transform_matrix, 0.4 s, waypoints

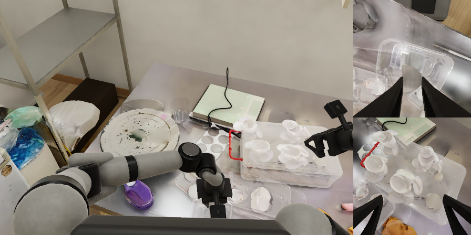R 487 -401 254, 64 29 -71, 42 -91 1, 90. L 354 -81 83, -8 -1 -100, -6 100 0, 27. Camera -92 -7 906, 71 5 -70, 4 -100 -3
right matrix: 0.644 0.416 0.642 0.487 0.301 -0.909 0.287 -0.401 0.703 0.008 -0.711 0.254; gripper: 0.090
left matrix: -0.995 -0.063 -0.084 0.354 -0.062 0.998 -0.009 -0.081 0.084 -0.004 -0.996 0.083; gripper: 0.027

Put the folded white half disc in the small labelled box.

right matrix: 0.641 0.418 0.644 0.488 0.304 -0.908 0.288 -0.401 0.705 0.011 -0.709 0.256
left matrix: -0.995 -0.059 -0.079 0.356 -0.058 0.998 -0.009 -0.080 0.079 -0.004 -0.997 0.070; gripper: 0.022
